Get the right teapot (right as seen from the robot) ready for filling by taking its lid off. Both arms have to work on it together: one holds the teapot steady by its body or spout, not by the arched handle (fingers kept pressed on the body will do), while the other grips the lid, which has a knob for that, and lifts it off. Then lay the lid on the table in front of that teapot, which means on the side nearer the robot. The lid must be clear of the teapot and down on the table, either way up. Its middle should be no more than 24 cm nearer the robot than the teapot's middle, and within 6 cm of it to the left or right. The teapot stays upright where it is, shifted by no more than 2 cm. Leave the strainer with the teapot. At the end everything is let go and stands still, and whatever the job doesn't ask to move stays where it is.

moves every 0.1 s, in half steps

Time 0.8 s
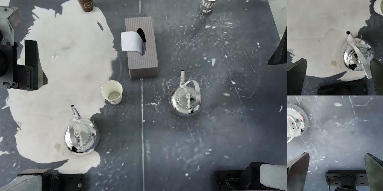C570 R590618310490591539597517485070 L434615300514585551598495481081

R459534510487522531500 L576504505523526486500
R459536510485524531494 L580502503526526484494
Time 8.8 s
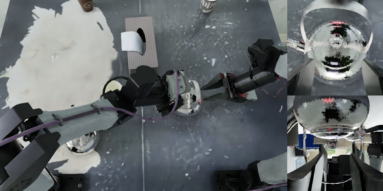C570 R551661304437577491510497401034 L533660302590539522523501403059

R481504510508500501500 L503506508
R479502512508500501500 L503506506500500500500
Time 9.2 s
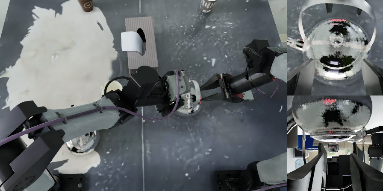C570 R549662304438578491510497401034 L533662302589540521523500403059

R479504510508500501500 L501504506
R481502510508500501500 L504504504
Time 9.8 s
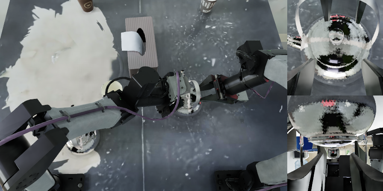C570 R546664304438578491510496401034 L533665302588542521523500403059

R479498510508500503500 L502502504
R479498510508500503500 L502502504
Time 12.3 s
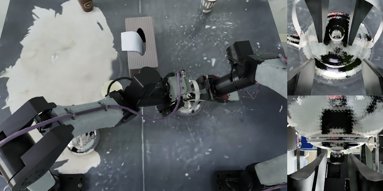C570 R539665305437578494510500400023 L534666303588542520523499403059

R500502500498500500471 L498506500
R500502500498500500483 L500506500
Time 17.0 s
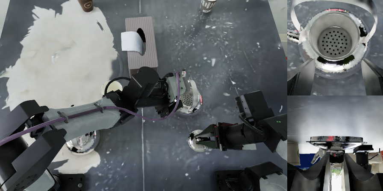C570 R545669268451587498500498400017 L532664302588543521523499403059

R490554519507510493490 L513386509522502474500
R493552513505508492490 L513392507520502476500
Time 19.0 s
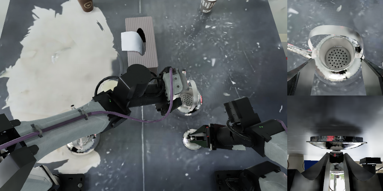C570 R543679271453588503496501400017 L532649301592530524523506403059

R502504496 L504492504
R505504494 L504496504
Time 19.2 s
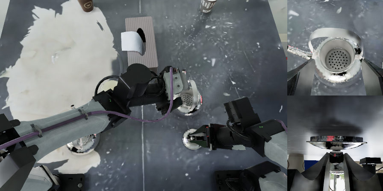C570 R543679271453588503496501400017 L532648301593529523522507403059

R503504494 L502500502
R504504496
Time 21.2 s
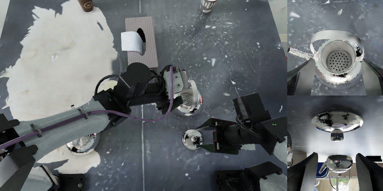C570 R547672271457590503494500400050 L533647302593529524523507403059

R504412500503494510500 L500506500
R502416500503494510500 L498506498
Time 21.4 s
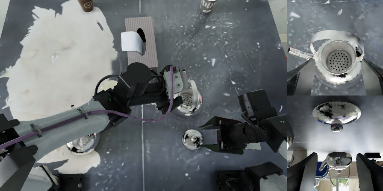C570 R549668270458591501495499400050 L533647302593529524523507403059

R496430502505494512500 L498506498
R492444503507496513500 L498506498
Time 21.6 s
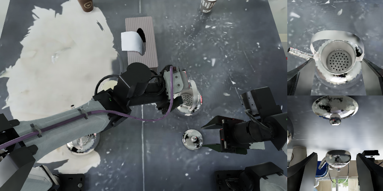C570 R550665270459591500495498400050 L533647302593529524523507403059

R488456505509496513500 L500506498
R487458511511496513500 L500506498
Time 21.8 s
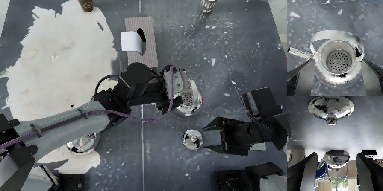C570 R550665269459591499495497400050 L533647302593529524523507403059

R485458515513496515500 L500504500
R484458517513496515500 L500502498
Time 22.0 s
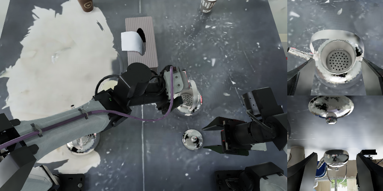C570 R550664269458591500496498400050 L533647302593529524523507403059

R484464517511498513500 L498502498
R487474511507498511500
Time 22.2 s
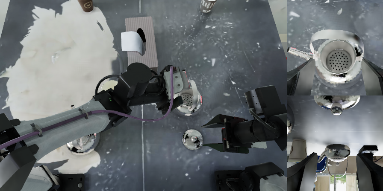C570 R549661270455590502497501400050 L533647302593529524523507403059

R492488503503500506500
R496494502
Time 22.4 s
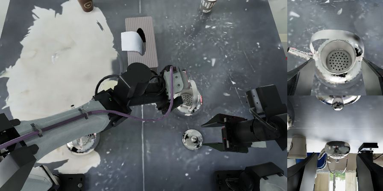C570 R548660271454589503497502400050 L533647302593529524523507403059

hold
hold
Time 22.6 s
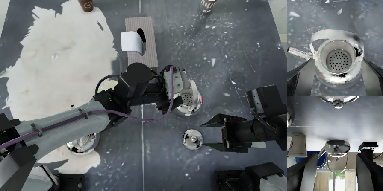C570 R548660271453588503497502400050 L533647302593529524523507403059

hold
hold
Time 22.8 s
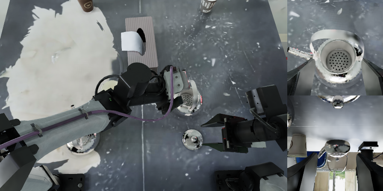C570 R548660271453588503497502400050 L533647302593529523523506403059

hold
hold
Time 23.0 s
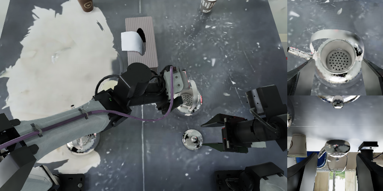C570 R548660271453588503497502400050 L533647302593529523523506403059

hold
hold
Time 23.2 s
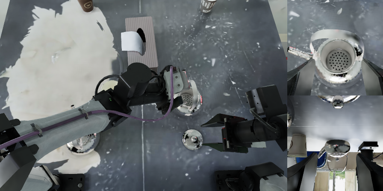C570 R548660271453588503497502400050 L533647302593529523523506403059

hold
hold
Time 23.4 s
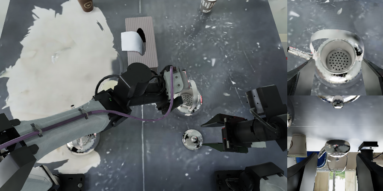C570 R548660271453588503497502400050 L533647302593529523523506403059

hold
hold
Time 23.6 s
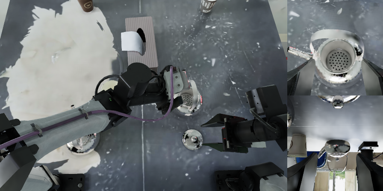C570 R548660271453588503497502400050 L533647302593529523523506403059

hold
hold
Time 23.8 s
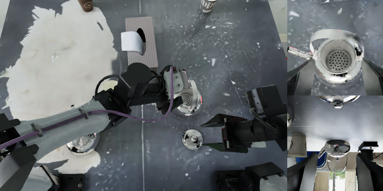C570 R548660271453588503497502400050 L533647302593529523523506403059

done
